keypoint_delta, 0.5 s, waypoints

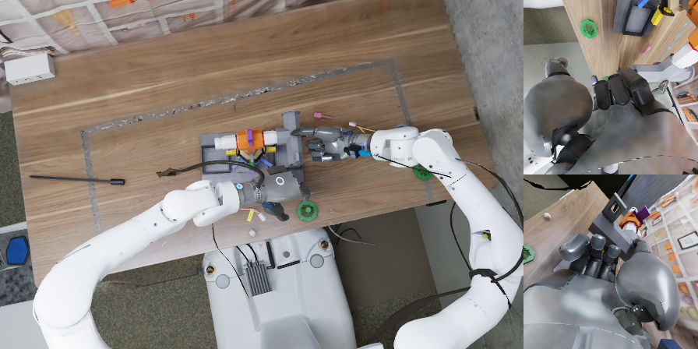R 86 1143 289, -100 -2 -9, 3 -100 -1, 37, tips -51 -135 240, -50 -186 240, -11 -127 172, 11 -127 167, 23 -134 139. L 79 1143 107, 13 98 -12, 70 0 71, 54, tips -79 133 220, -78 200 222, -32 148 127, -13 151 125, 2 166 111. Camera 1384, 0 99 16, 100 0 0

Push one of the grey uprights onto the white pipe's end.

R495497501501465498499540499t500500500i500500500 L500500500503500503497500497t500500500i500500500r500500500
